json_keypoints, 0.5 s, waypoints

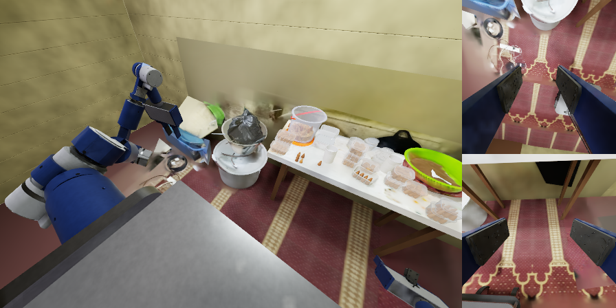R 569 -379 24, 72 3 -69, 3 -100 -2, 86. L 410 640 287, 15 3 -99, 22 -98 0, 47. Base. Head 38 45. Camera 103 37 768, 55 44 -71, 62 -79 -1
{"right": {"points": [482.2, -382.4, 106.8, 567.7, -325.8, 25.0, 570.6, -431.8, 23.4]}, "left": {"points": [392.3, 635.8, 406.0, 417.6, 607.5, 287.4, 403.0, 672.5, 287.5]}, "base": [0.0, 0.0, 0.000], "head": [0.671, 0.782]}

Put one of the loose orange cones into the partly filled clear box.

{"right": {"points": [482.2, -382.6, 106.7, 567.6, -325.9, 24.9, 570.6, -431.8, 23.2]}, "left": {"points": [392.6, 636.2, 406.2, 417.9, 607.8, 287.6, 403.2, 672.8, 287.6]}, "base": [25.3, -1.9, -0.025]}
